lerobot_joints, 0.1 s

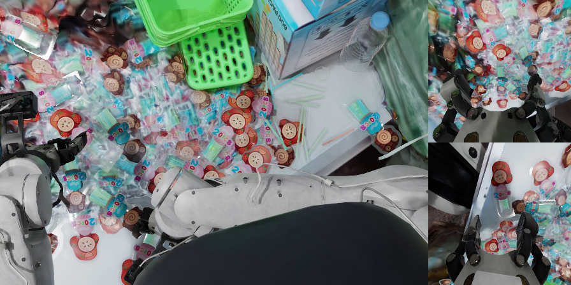R joints -48 -79 12 -89 -71 -57 57, 230 102 85, -14 33 -93, 73 67 13, 79. L joints 82 -78 -84 -106 76 -1 -70, 454 246 166, 55 -9 -83, -15 -99 0, 120. Camera 181 8 1123, 19 -5 -98, -27 -96 0
{"right_j1.pos": -47.7, "right_j2.pos": -78.8, "right_j3.pos": 12.1, "right_j4.pos": -88.5, "right_j5.pos": -71.2, "right_j6.pos": -57.2, "right_j7.pos": 57.2, "right_grip.pos": 66, "left_j1.pos": 81.7, "left_j2.pos": -77.8, "left_j3.pos": -84.4, "left_j4.pos": -105.6, "left_j5.pos": 75.7, "left_j6.pos": -0.6, "left_j7.pos": -70.0, "left_grip.pos": 100}

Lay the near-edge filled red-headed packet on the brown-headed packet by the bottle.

{"right_j1.pos": -39.3, "right_j2.pos": -84.8, "right_j3.pos": 2.0, "right_j4.pos": -79.8, "right_j5.pos": -68.1, "right_j6.pos": -56.4, "right_j7.pos": 52.4, "right_grip.pos": 64, "left_j1.pos": 81.7, "left_j2.pos": -77.8, "left_j3.pos": -84.4, "left_j4.pos": -105.6, "left_j5.pos": 75.7, "left_j6.pos": -0.6, "left_j7.pos": -70.0, "left_grip.pos": 100}
